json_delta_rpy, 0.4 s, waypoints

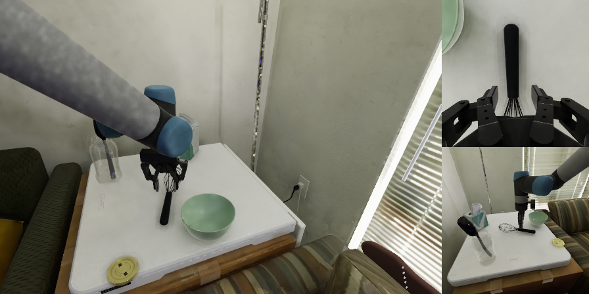R 704 78 73, -1 0 -100, -60 80 1, 46. Camera 323 -347 492, 76 47 -45, 54 -84 5

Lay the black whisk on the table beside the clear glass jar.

{"arm": {"position": {"x": 2.8, "y": -2.6, "z": 0.9}, "rotation": {"roll": -0.1, "pitch": -0.2, "yaw": -0.1}}}
